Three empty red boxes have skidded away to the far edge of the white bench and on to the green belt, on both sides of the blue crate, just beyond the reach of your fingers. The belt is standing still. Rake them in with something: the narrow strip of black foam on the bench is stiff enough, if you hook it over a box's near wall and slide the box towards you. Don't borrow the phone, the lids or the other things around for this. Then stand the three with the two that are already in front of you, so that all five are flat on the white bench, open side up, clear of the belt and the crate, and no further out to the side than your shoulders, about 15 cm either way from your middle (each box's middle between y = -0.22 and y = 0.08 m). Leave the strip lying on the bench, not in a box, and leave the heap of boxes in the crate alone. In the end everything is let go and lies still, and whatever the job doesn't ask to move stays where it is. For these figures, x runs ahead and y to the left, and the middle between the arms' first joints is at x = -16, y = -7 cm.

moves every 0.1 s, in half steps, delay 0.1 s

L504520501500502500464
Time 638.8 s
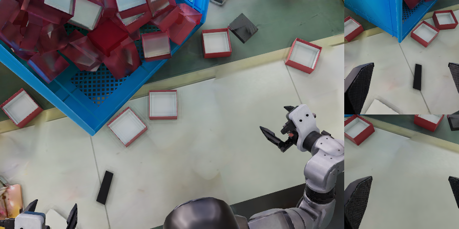C574 R562696304448558563577500564082e584695246 L437677250506557582600500492082e446676186

L510540502500504500464
L514560503500506502477
L515568506500506502495
L515572506499506504500e541528472
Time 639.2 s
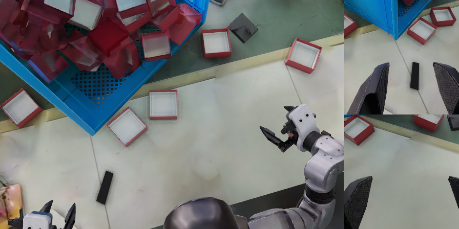C574 R562696304448558563577500564082e584695246 L439684250509557582599498490048e449680184

L517572506499508504500e541522474
L519572506499510504500
L517570508499508504500
L517574506497508505500
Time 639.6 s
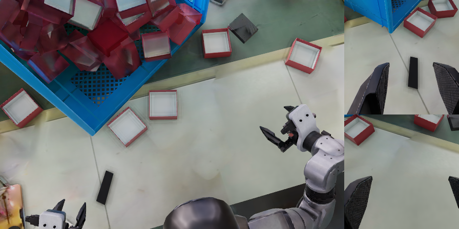C574 R562696304448558563577500564082e584695246 L442698250513557581599497487047e457686180

L518574504497508505500
L518576502499508504500
L518576502499508504500
L518576502499508504500
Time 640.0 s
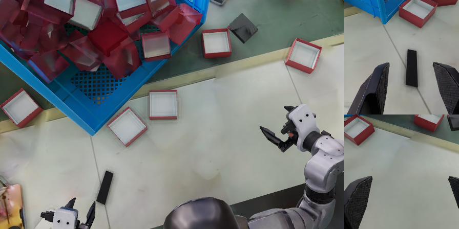C574 R562696304448558563577500564082e584695246 L444710251515557581599498484047e462690179

L520574503497508503500
L514548501499506504500
L512540503500506502500
L509538504502506502500e504504501
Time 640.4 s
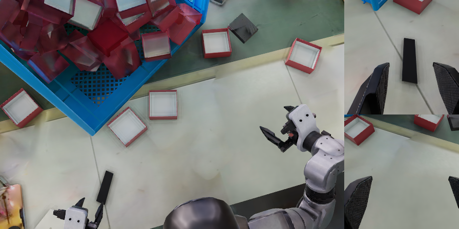C574 R562696304448558563577500564082e584695246 L447721251517558580598498480047e466693179

L509540504
L510530502
L506522501
L504518501
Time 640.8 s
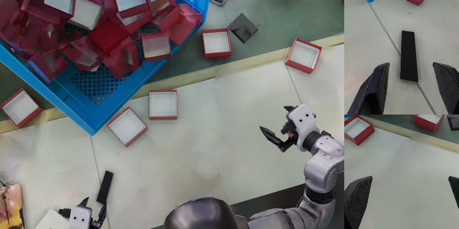C574 R562696304448558563577500564082e584695246 L448728251518558579598498479047e467694180

L503516503
L503514503
L503512503
L503510503
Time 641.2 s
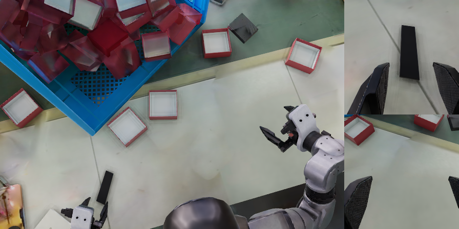C574 R562696304448558563577500564082e584695246 L448731251518558579598498479047e467695180

L503510503
L503508503
L502504502
hold
